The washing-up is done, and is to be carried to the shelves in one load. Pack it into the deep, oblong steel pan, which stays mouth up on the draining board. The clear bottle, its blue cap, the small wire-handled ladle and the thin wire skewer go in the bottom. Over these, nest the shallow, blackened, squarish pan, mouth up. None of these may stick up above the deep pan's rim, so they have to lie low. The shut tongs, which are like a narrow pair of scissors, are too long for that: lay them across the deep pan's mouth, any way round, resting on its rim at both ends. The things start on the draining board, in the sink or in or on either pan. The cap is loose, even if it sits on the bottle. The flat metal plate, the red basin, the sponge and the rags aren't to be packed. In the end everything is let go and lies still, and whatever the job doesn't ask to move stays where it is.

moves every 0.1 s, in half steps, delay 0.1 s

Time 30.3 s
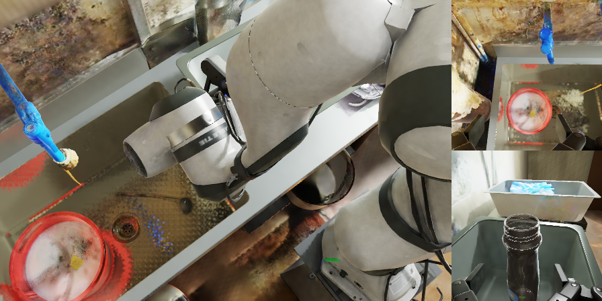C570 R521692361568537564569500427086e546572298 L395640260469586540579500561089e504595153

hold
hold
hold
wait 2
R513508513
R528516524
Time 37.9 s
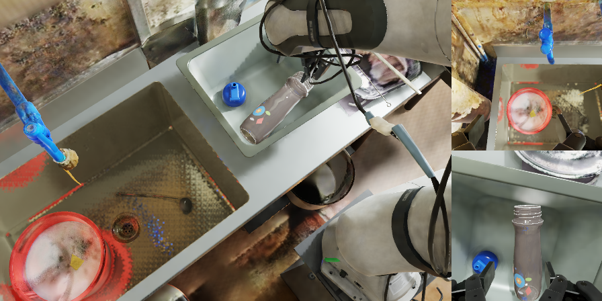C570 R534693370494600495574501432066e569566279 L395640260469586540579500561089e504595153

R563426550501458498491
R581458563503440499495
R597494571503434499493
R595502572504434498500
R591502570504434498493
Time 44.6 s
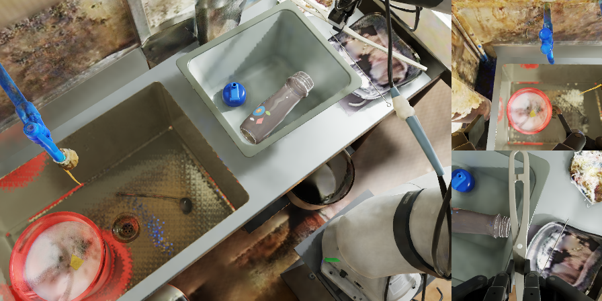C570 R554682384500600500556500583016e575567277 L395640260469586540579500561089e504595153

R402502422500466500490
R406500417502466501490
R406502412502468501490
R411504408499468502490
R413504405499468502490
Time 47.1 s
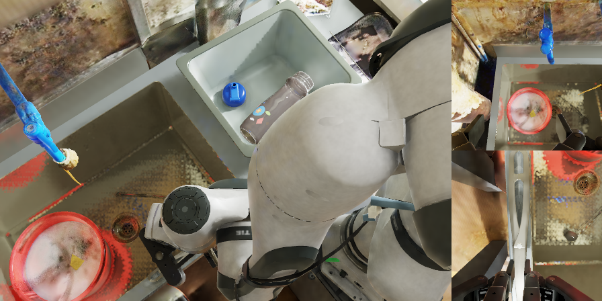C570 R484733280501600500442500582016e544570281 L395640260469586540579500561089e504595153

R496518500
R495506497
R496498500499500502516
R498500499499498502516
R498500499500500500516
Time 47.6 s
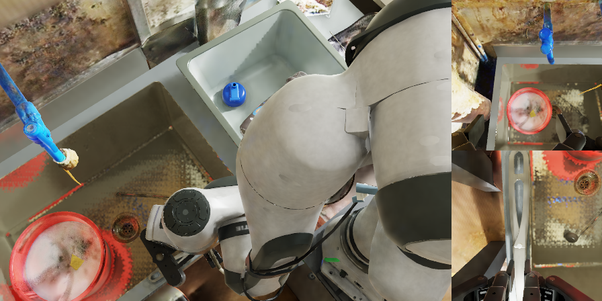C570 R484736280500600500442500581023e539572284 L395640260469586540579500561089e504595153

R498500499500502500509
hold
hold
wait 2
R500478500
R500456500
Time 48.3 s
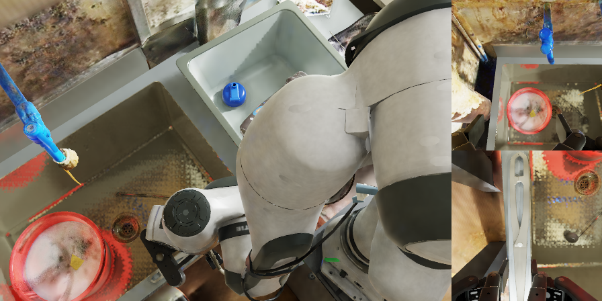C570 R484736280500600500443500582032e540571283 L395640260469586540579500561089e504595153

R488438528503508499500
R474438550504516500500
R452474586508528502500
R443506601509534501500
R437538607511536502507
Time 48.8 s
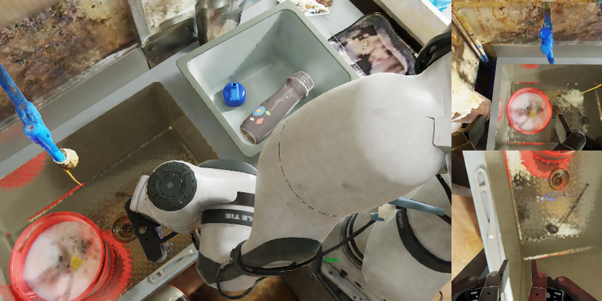C570 R476725295499600506460494591032e547570282 L395640260469586540579500561089e504595153

R431546601511538502507
R435568575512538503506
R441590555512536503500
R449614525511530502500
R458622512510528503500
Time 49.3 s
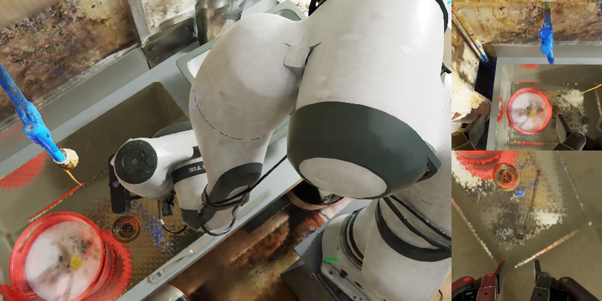C570 R461744313501599515492485599039e523584296 L395640260469586540579500561089e504595153

R467622501508524502500
R472624504508518502500
R481624516505512503500
R486626519503508502500
R495614520
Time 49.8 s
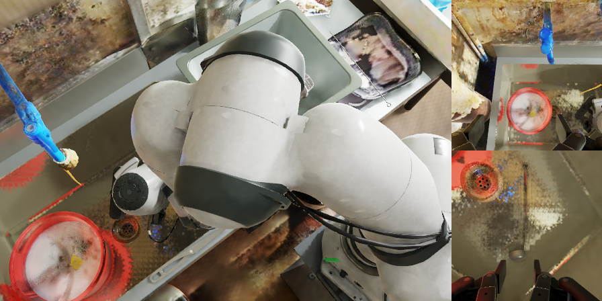C570 R456775315502598521508479597039e500608294 L395640260469586540579500561089e504595153

R494602522
R495570516
R498548508
R497518501
R498506499
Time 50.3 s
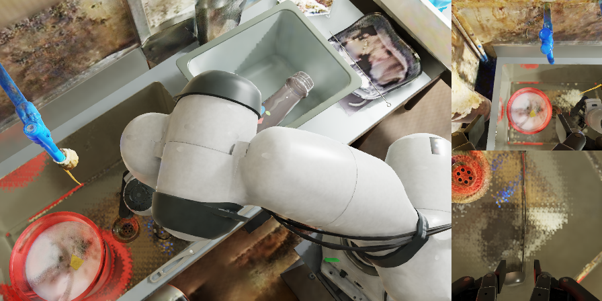C570 R456792319502598521508479597039e492624294 L395640260469586540579500561089e504595153

hold
hold
R500524504499502502486
R498546511499504502486
R498558515499504502483
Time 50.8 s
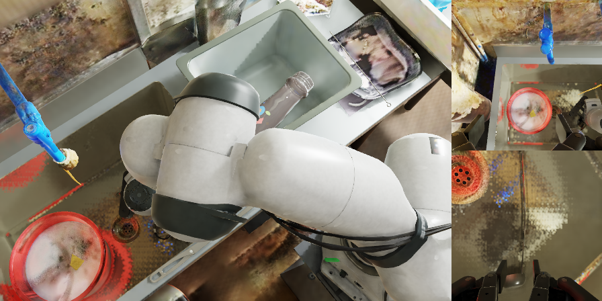C570 R456794320502598521509479597033e491627294 L395640260469586540579500561089e504595153

R495550511499502502492
R498534508500500500495
R500530504
R499520502
R497510501
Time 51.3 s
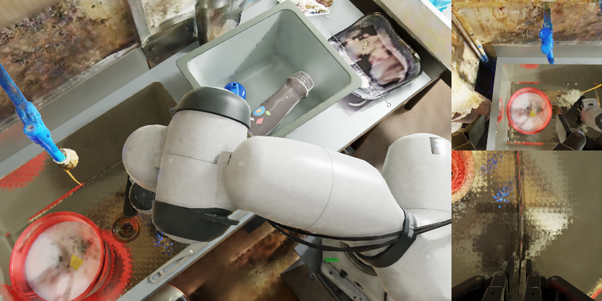C570 R456804322502598521510479597020e489637295 L395640260469586540579500561089e504595153

R498502499499500502494
R501500498498500499494
R503502499498500499488
R503502499500502500494
R501500498500502500489
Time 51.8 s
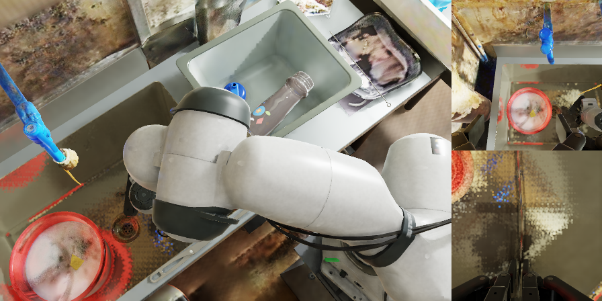C570 R455804322502598521510479597007e489638295 L395640260469586540579500561089e504595153

R500502496500500500494
R502502497498500499493
hold
hold
hold
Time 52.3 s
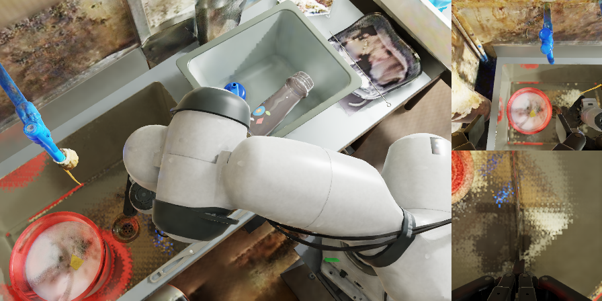C570 R455804322502598521510479597003e489637295 L395640260469586540579500561089e504595153

R501482498
R501462498
R502432501
R503422499
R504438498
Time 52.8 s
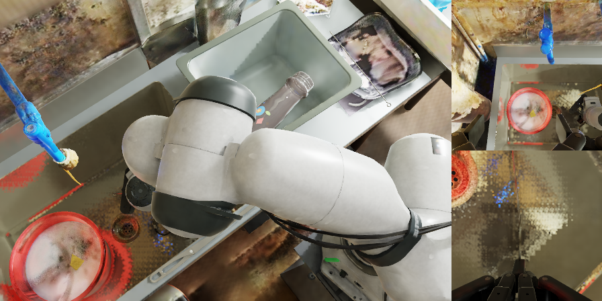C570 R455796322502598521511479597003e491630296 L395640260469586540579500561089e504595153

R504460498
R504488498
hold
hold
hold
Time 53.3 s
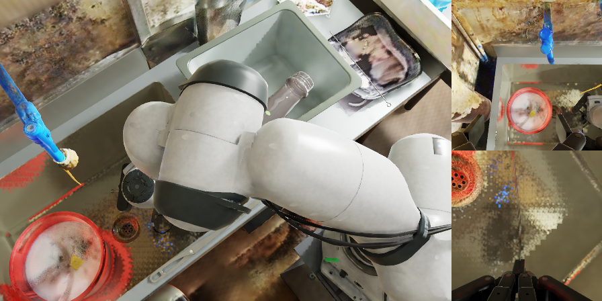C570 R455788322502598521510479597003e494620296 L395640260469586540579500561089e504595153

R503478502
R508454502
R514410504
R520386503
R521370504
R524370503
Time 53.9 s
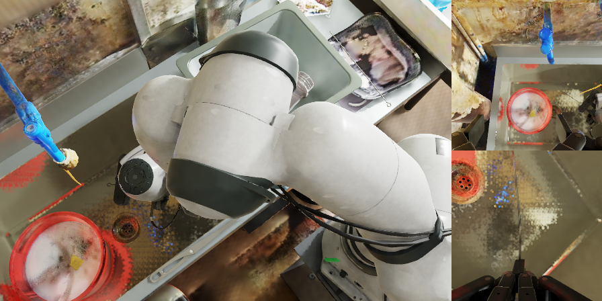C570 R457770323502598521510479597003e502605297 L395640260469586540579500561089e504595153

R524372503
R524372503
R524372503
R526372504500498500497
R526374504
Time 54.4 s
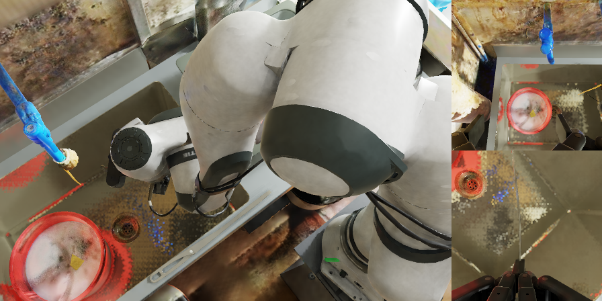C570 R462737325502598521510479597003e527580296 L395640260469586540579500561089e504595153

R526374507498496499497
R526374511497496498497
R528376512496496500497
R532378517497492501497
R536382522498488499497
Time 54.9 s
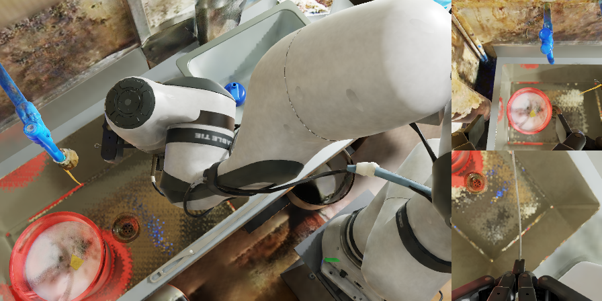C570 R469701329501598521505479598003e558568282 L395640260469586540579500561089e504595153

R550394540497480498497
R561406554494474499497
R575436574494466499497
R582456580496460500497
R585482587494456499497
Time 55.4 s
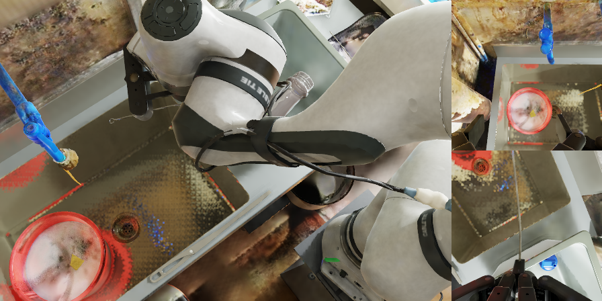C570 R486679345498598518478482596003e579567274 L395640260469586540579500561089e504595153

R586488590494454499497
R585494591494454499497
R585492591496454500497
R587494592496454500497
R587496592494454499497
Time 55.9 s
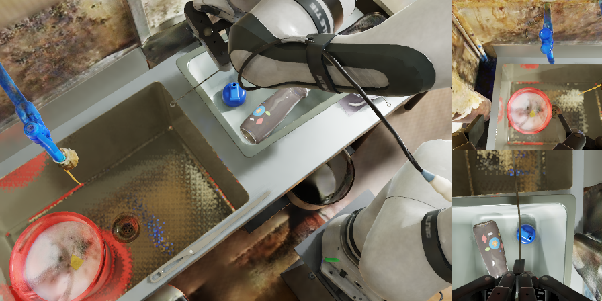C570 R507677366494599512443486581003e585568276 L395640260469586540579500561089e504595153

R576530584494460499497
R562562575494466499498
R532604543497480501497
R513622524499494502497
R499632506
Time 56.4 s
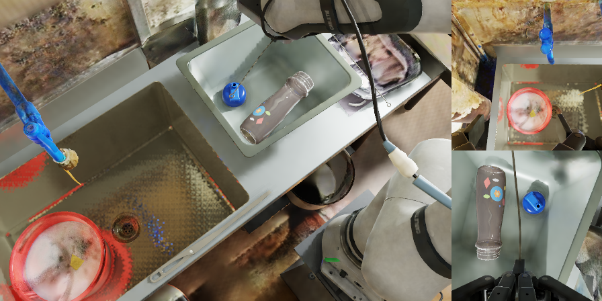C570 R524695383493600506422491562003e574568289 L395640260469586540579500561089e504595153

R499632509
R500616512
R499604509
R498572508
R496550507
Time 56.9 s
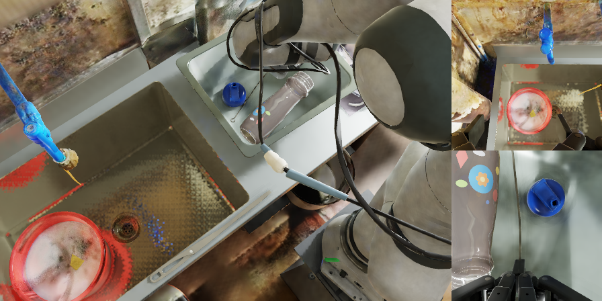C570 R525724384493600506422491562003e549572302 L395640260469586540579500561089e504595153

R497528505
R501528503
R500518504
R497506505
R498496503502500501515
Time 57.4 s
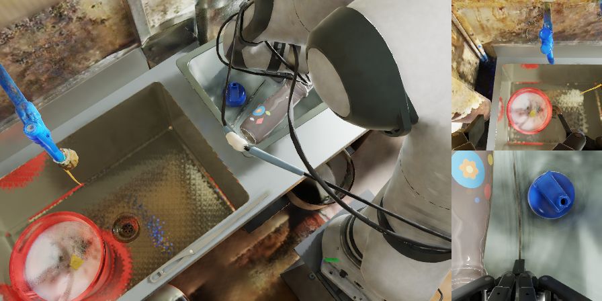C570 R525729384492600506422490562003e542576306 L395640260469586540579500561089e504595153

R500498500502500501515
R502498501502500501514
R502498501500500500505
hold
hold
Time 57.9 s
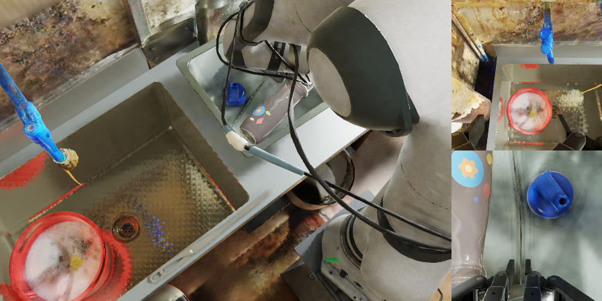C570 R525729384492600506422490562018e543576306 L395640260469586540579500561089e504595153

hold
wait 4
R500476500
R501452498
R501408494
R505384491500502500500
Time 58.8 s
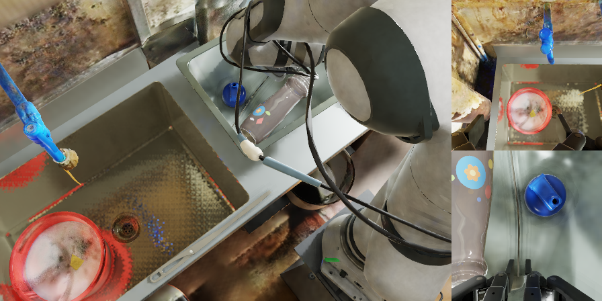C570 R524722385492599506422490562018e549573302 L395640260469586540579500561089e504595153

R508368491500514500500
R508366491498522499500
R527384498497540498506
R541402502497556498506
R567444506497568498506
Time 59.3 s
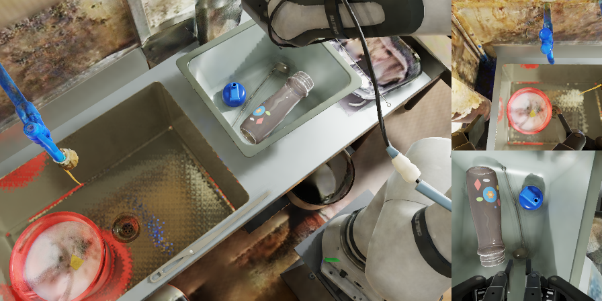C570 R528690384492600506439490579022e582568287 L395640260469586540579500561089e504595153

R580468504496574500500
R591494508496576500500
R587500511496578500500
R588502509496578500500
R590502510494578499500
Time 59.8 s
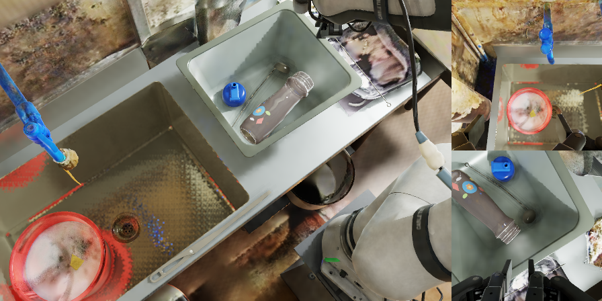C570 R553685386497600505513495599025e586568279 L395640260469586540579500561089e504595153

R589504512494578499500
R586504513494576499500
R584518512496574500500
R585532510496574500500
R565574509497556501500
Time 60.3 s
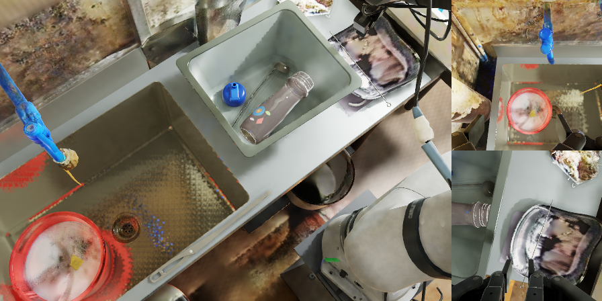C570 R574687387500600501571499571025e583568281 L395640260469586540579500561089e504595153

R546604509498540499500
R518620504500520500500
R506614506
R495578504
R501554505
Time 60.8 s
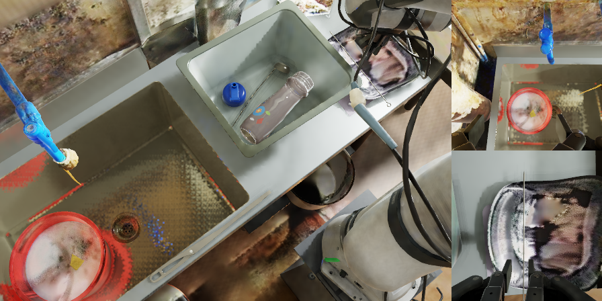C570 R582713388500600499586500551025e571569298 L395640260469586540579500561089e504595153

R498518503
R501506503
R501500503
hold
hold
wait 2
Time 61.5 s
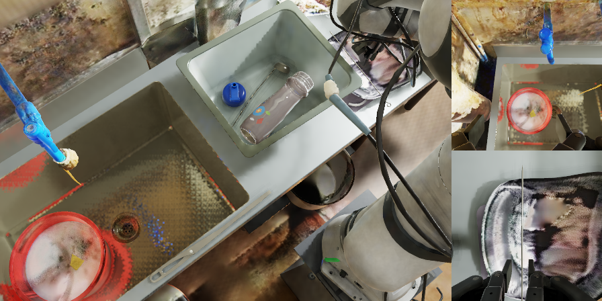C570 R582717388500600500586500551025e566571305 L395640260469586540579500561089e504595153

hold
R493518512
R485536521
R489554519501502498493
R497556510501502498493
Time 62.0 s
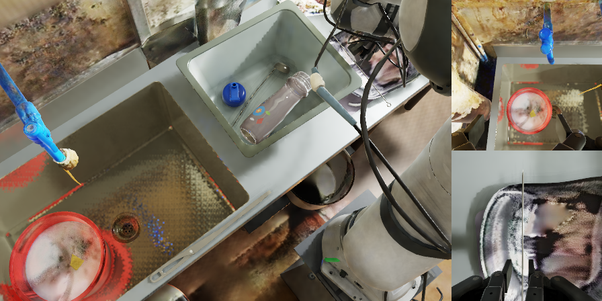C570 R581722390500600500586500551025e563572309 L395640260469586540579500561089e504595153

R504542500500500500493
R502530501
R498514503
R499506502
R502500501500500500495
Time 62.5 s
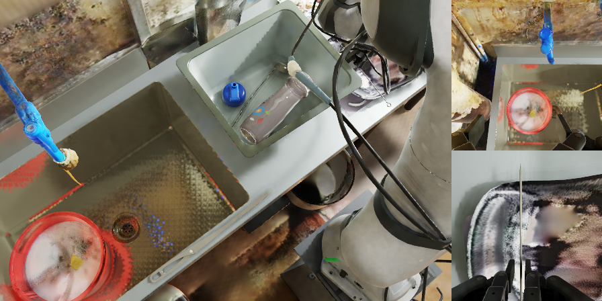C570 R581730391500600500586500551018e557577317 L395640260469586540579500561089e504595153

R500498500500498500495
R499498502500500500490
R500500500500500500494
R500500500500500500490
R500500500500500500495
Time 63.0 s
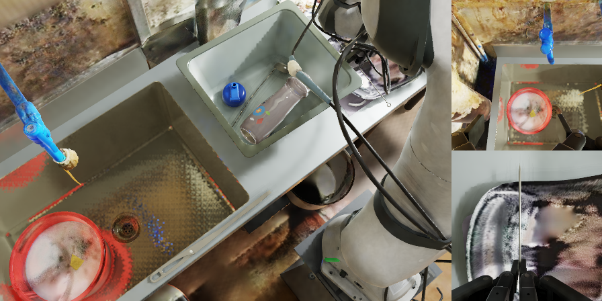C570 R581730391500600500586500551006e558577317 L395640260469586540579500561089e504595153

R500500500500500500494
hold
hold
hold
R500482500
R500464500
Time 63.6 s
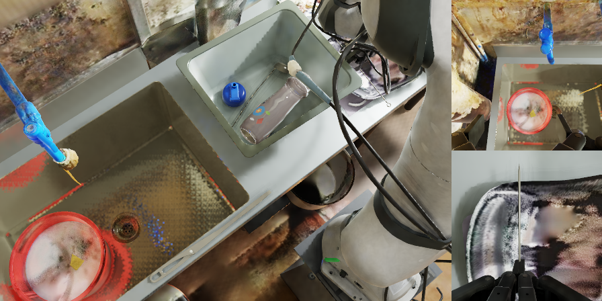C570 R581730391500600500586500551003e559576315 L395640260469586540579500561089e504595153

R499438497
R500430493
R501446494
R500464496
R501488498
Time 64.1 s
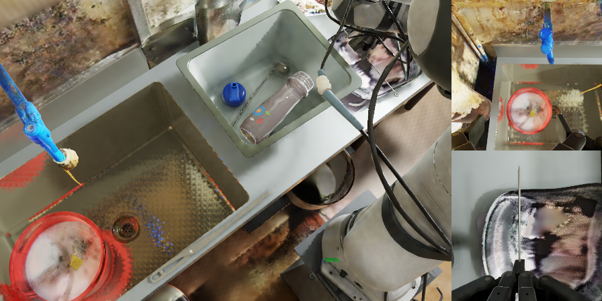C570 R581716391500600500586500551003e565571306 L395640260469586540579500561089e504595153

R498496499
hold
hold
R501478498
R501454498
R499410497
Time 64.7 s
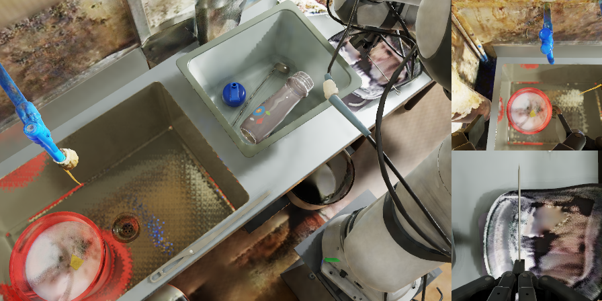C570 R580712391501600500586499551003e569570300 L395640260469586540579500561089e504595153

R502388497
R484378492499510502497
R463384487499520502497
R420422477499534502498
R396454472499548502498
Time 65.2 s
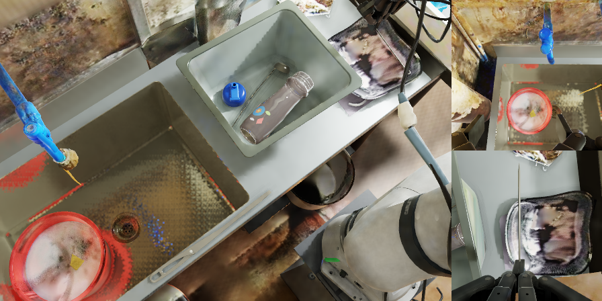C570 R575686390498600500591502541003e582568282 L395640260469586540579500561089e504595153

R382486468500552504498
R380492469501552505498
R382492470500554507498
R380494469500554504498
R379494471500552504498
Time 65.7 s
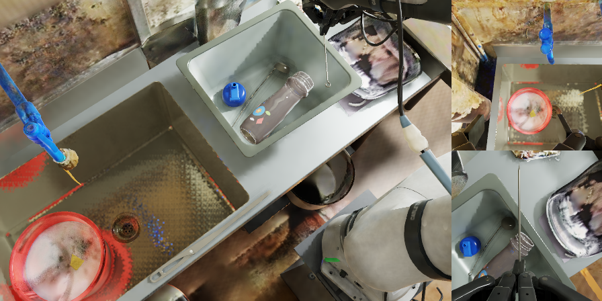C570 R541681381494600502599506489003e581567276 L395640260469586540579500561089e504595153

R381496472501554505497
R392528474501548505498
R404560477501542505498
R445606490501524503498
R479622499502508501498
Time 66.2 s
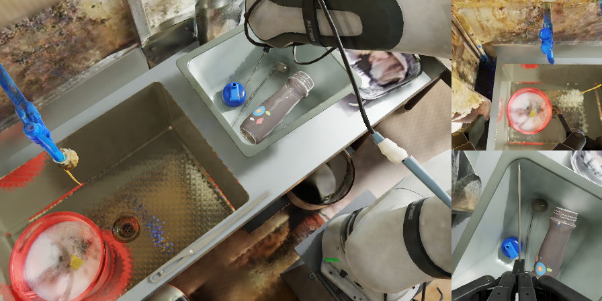C570 R517689375491600505588510454003e573567280 L395640260469586540579500561089e504595153

R501630505
R497626505
R493614503
R497604505
R496570502
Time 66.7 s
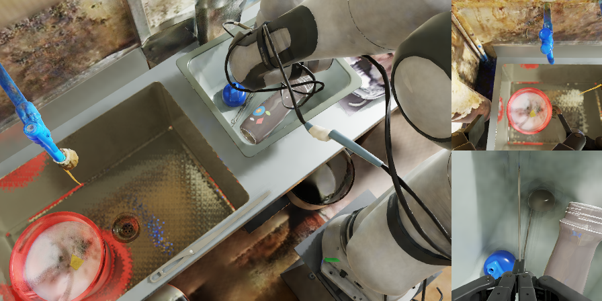C570 R517723375492600505587510452003e556570299 L395640260469586540579500561089e504595153

R497548505
R500500500
R500500500500500500498
R498492499
hold
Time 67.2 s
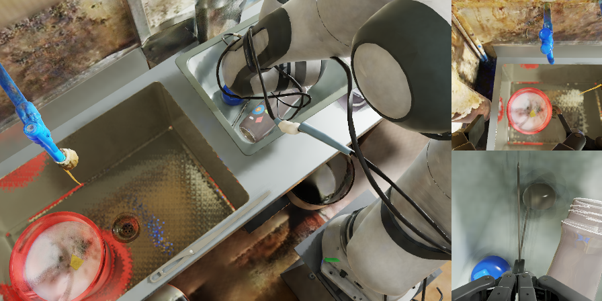C570 R517727374492600505587510452003e550573304 L395640260469586540579500561089e504595153

hold
hold
R500500500500500500514
R500500500500500500514
R500500500500500500512
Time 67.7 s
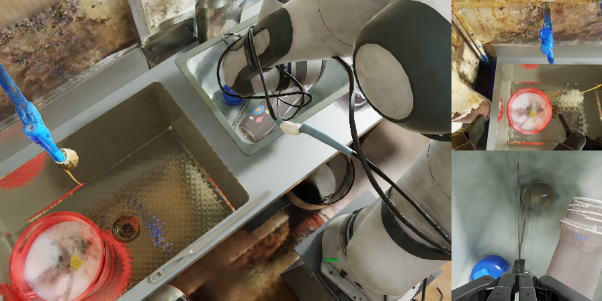C570 R517727374492600505587510452008e551573304 L395640260469586540579500561089e504595153

hold
hold
hold
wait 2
R501478498
R501454498
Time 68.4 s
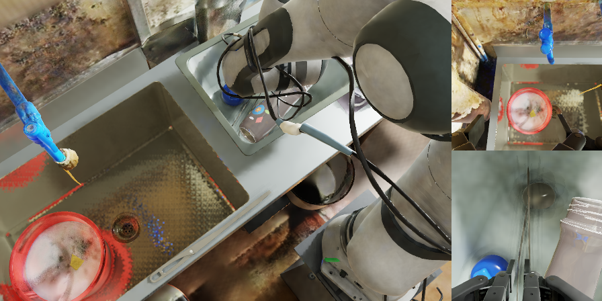C570 R517726375492600505587510452016e554571301 L395640260469586540579500561089e504595153

R504410493
R508386491
R508372491498500499505
R507372492498500499505
R530388512497502501508
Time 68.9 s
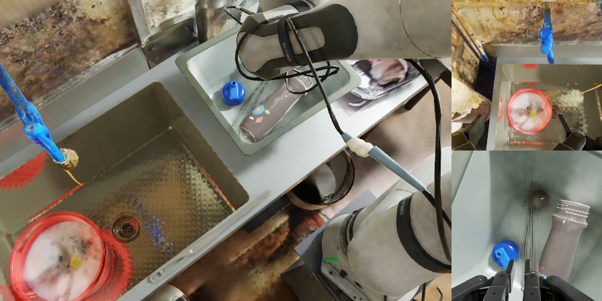C570 R517701374491599505587510452019e568567287 L395640260469586540579500561089e504595153

R555400524496504502500
R591446546494506506506
R605480555491506506500
R612510561490508508500
R608508566489506510500
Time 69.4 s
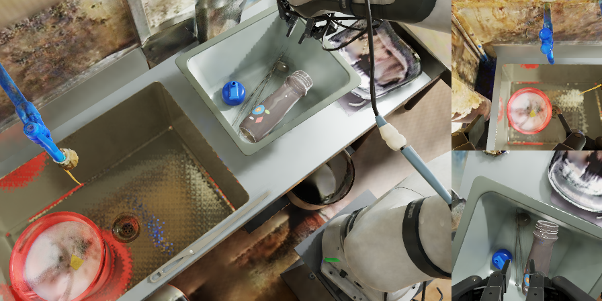C570 R537685383487599501584511446027e578567280 L395640260469586540579500561089e504595153

R605506562491508511500
R610510558493508512500
R612524535498512515505
R612536519501518517505
R607550486508522521500
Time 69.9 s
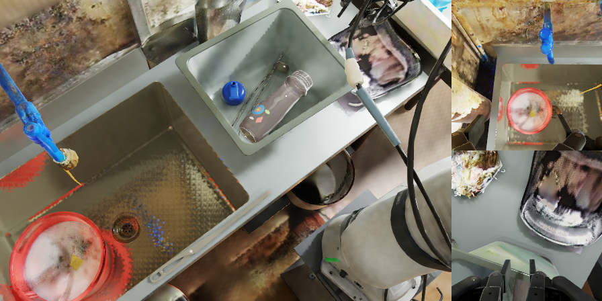C570 R566689396476597497576517437030e574568292 L395640260469586540579500561089e504595153

R597560468514524523500
R583570445520528524500
R575570438521528522500
R567570433523528521500
R569570437523528521500
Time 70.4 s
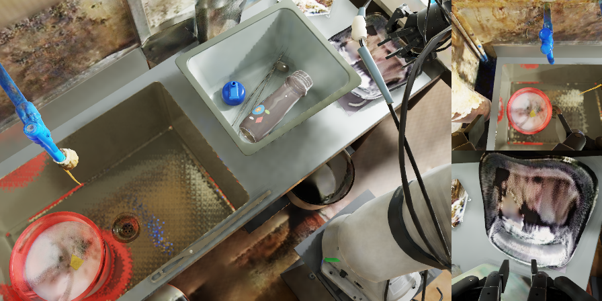C570 R592707383458588520550541424032e579568292 L395640260469586540579500561089e504595153

R556566447525528508500
R542560458525526497500
R514548469524522484500
R509540473523520481500
R504526486518516483500
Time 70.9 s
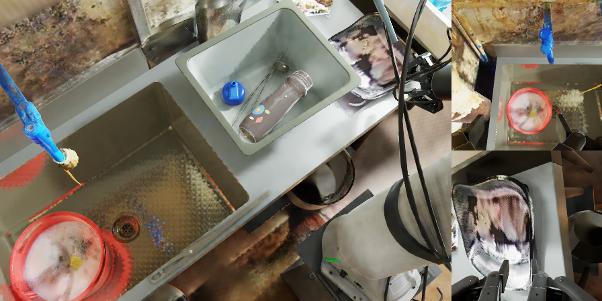C570 R602720372466582545535556425032e579569296 L395640260469586540579500561089e504595153

R502520489513512487500
R502510497504506493500
R499504497
hold
hold
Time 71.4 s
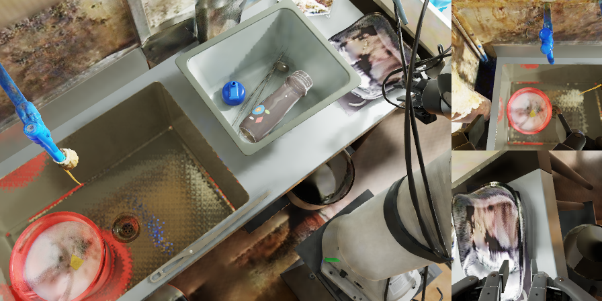C570 R602723370475581553534558426032e577569298 L395640260469586540579500561089e504595153

hold
hold
R493516512500500500495
R488534523500500500495
R488542528501498498494
